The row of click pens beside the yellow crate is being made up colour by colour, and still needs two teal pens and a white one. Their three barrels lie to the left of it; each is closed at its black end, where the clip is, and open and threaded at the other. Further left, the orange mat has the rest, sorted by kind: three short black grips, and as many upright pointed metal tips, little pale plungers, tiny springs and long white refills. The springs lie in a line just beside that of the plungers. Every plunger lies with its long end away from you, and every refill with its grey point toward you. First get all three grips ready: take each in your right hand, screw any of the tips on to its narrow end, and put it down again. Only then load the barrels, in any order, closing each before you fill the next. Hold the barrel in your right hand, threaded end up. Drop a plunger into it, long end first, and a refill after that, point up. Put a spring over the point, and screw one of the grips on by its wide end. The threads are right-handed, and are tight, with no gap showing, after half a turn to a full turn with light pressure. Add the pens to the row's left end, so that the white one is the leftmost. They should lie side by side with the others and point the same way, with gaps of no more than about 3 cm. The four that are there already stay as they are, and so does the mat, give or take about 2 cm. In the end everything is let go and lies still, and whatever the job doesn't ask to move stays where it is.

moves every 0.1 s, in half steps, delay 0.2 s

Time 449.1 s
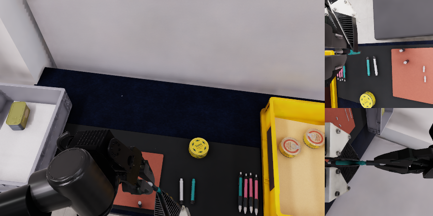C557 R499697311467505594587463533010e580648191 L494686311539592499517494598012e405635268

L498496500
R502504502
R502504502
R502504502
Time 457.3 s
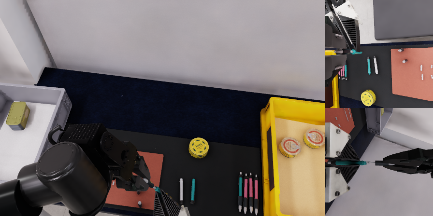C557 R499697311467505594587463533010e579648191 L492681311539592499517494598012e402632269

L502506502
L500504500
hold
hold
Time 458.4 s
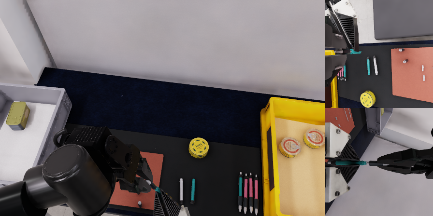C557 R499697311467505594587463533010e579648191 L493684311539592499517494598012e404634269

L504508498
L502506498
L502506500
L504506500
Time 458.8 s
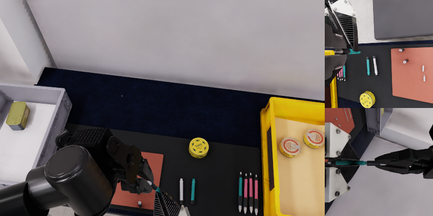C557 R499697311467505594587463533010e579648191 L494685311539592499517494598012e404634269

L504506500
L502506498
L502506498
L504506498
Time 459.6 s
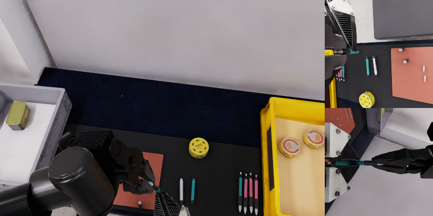C557 R499698311467505594587463533010e579648191 L495688311539592499517494598012e404635268

R498496500 L500500500
hold
L500498500
L498496498
hold
L498498498508516499490
L500498500514534499490
L500500500522552500490
L498500500526564500490
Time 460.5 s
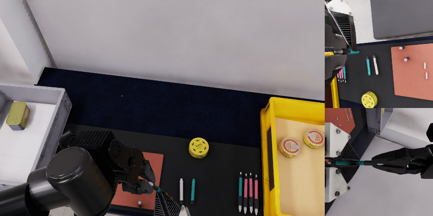C557 R499698311467505594587463533010e579648191 L495687311539592499528489595012e402633268

L498500498528568500490
L500504500528568500490e480482502
L502508500528568500490e490484505
L500506498528568500490
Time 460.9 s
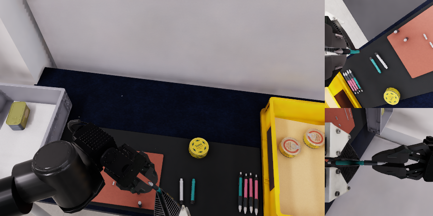C557 R499698311467505594587463532010e579648191 L495687311539592499572470562012e396628269

L498502500528566500490
L498500500528566502490
L500500500528568500490
L500500500528568500490
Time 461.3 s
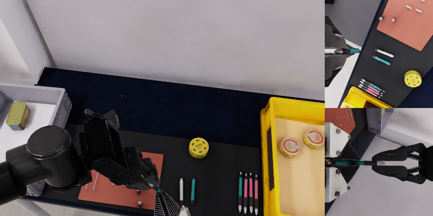C557 R499698311467505594587463533010e579648191 L495688311539592500591461513012e396623272

L500500502528566500490
L500498502528568500490
L500498502528568500490
L500498502528566502490
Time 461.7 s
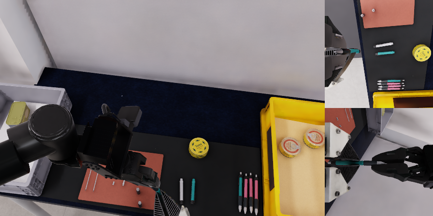C557 R499698311467505594587463533010e579648191 L495688311540592499584463459012e401618278

L500498502528566502490e532490519
L500496500528566500490e523490514
L500494500528566500490
L500494500530568500490
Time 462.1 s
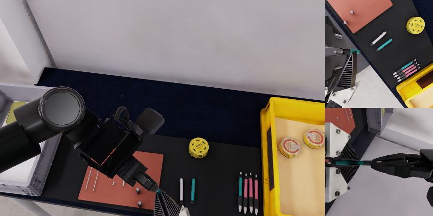C557 R499698311467505594587463533010e579648191 L495688311540592498553476419012e405614282

L502492500530568500490
L500494498532570499490e475442508
L498496496532570501490
R498504498 L496500496530570502490
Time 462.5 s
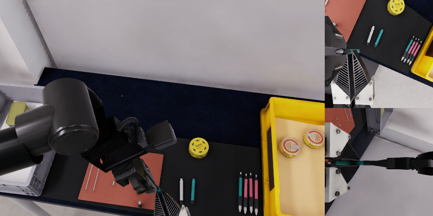C557 R499697311467505594587463532010e579648191 L496687312540592499514492401012e403609283

R500506498 L496500496530568500490
R500506498 L496500496530568500490
R500506498 L496500496530568500490
R500506498 L500502496528568500490
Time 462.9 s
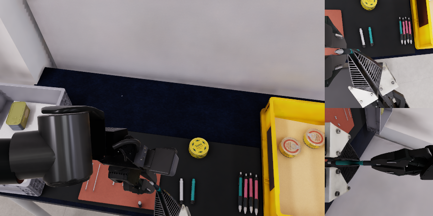C557 R499697311467504594587464532010e579648191 L495687311539592499464514408012e399600283

R500504498 L500506496528568500490
L502506498528568500490
L502506498528566500490e498498498
L502504498528568500490e502500502
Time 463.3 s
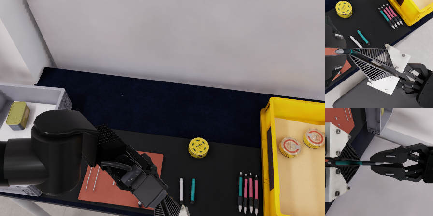C557 R499698311467505594587463533010e579648191 L495688311539592499426531441012e397596283

L500502498526566498490
L500500498526568498490
L500498500526568498490
L500498500528566500490
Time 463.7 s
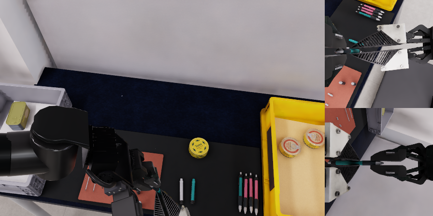C557 R499698311467505594587463533010e579648191 L495688311539592499408539491012e398594284

L500498500528566500490
L500498500528568500490
L500496500526568500490
L500496500526566500490e517492507
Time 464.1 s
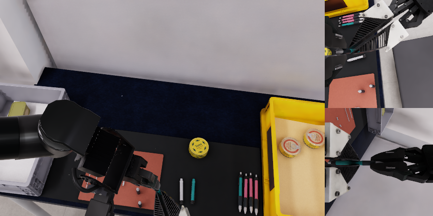C557 R499698311467505594587463533010e579648191 L495688311539592499417535544012e402590286

L500496500528566498490e510494505
L502496500528566498490
L500496498528568500490
L500496498528568500490
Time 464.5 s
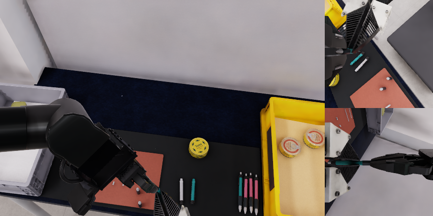C557 R499698311467505594587463533010e579648191 L495688311539592499455520587012e405587288

L500496498528566500490
L500498498528566500490
L500500500500500500490
L500500500500500500490
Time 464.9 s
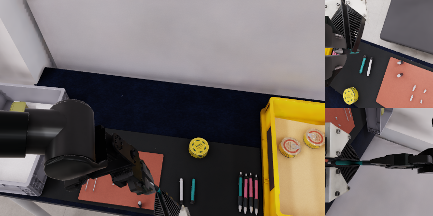C557 R499697311467505594587464532010e579648191 L495688311539592499496503600012e406584288

L502500502506516500490
L500500500504510500490
hold
hold
